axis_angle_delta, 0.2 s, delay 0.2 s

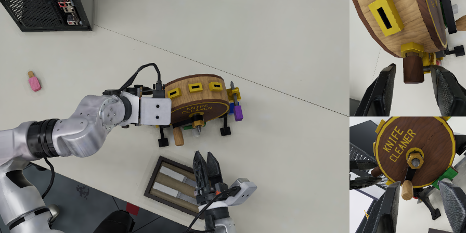R 286 -33 131, 84 54 0, 32 -51 -80, 39. L 342 111 174, 53 -27 -80, -84 -30 -46, 38. Camera 105 -38 942, 28 11 -95, 37 -93 0

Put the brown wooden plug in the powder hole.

right position: 0.0 0.0 0.0; gripper: 4.0
left position: -0.3 0.1 0.6; rotation: -0.70 -0.68 -0.22 0.4; gripper: 3.9
